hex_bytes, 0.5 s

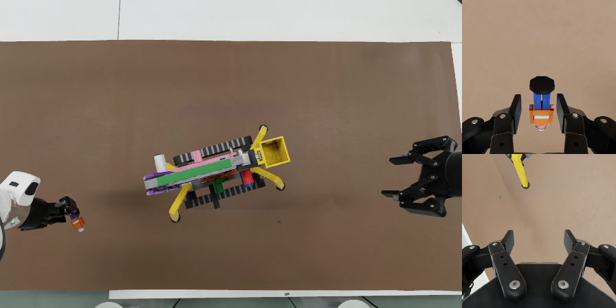R 330 486 8, -33 94 -3, 41 17 90, 71. L -479 721 -101, 10 98 -19, 88 0 48, 42. Camera 748, 0 99 11, 100 0 0

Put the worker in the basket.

8008008008008008003127FE800805800800800858
